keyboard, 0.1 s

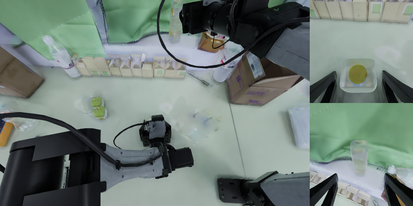R 110 238 418, -28 39 88, 95 1 30, 71. L -14 525 175, -14 38 92, 99 2 14, 71. Camera 548, -2 89 45, 100 2 0

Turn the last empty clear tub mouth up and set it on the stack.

L> d1 r3 l1
